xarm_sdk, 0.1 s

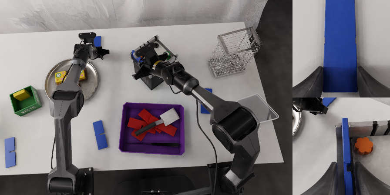R 454 17 171, 60 46 -65, 60 -80 0, 21. L 626 262 13, 53 1 -85, 2 -100 0, 41. Camera -2 0 906, 38 1 -93, -4 -100 -2
right.set_servo_cartesian([454.3, 16.5, 171.2, -179.8, -49.3, 37.0])
right.set_gripper_position(181)
left.set_servo_cartesian([626.5, 262.0, 12.7, 179.7, -32.2, 1.1])
left.set_gripper_position(356)

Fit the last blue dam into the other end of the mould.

right.set_servo_cartesian([448.8, 11.4, 220.5, -180.0, -51.6, 37.1])
right.set_gripper_position(183)
left.set_gripper_position(0)
